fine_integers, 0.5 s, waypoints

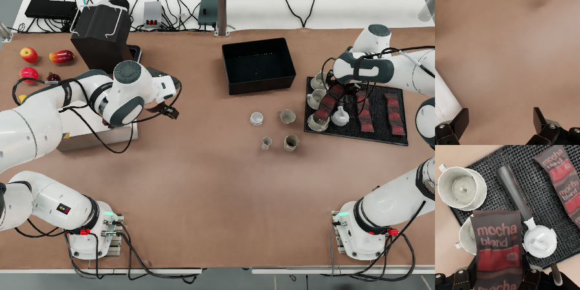R 502 -477 150, 0 2 -100, -59 -81 -2, 57. L 351 233 252, 23 -7 -97, -43 -90 -4, 84. Camera -191 18 1187, 40 1 -92, 0 -100 -1
50244,-47682,14984,-29704,9630,85,5680,35106,23319,25235,30249,-6932,3729,8386

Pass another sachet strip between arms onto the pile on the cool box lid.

47289,-39114,17229,-29392,11206,33,1720,34606,14883,24644,29248,-9067,3062,8389
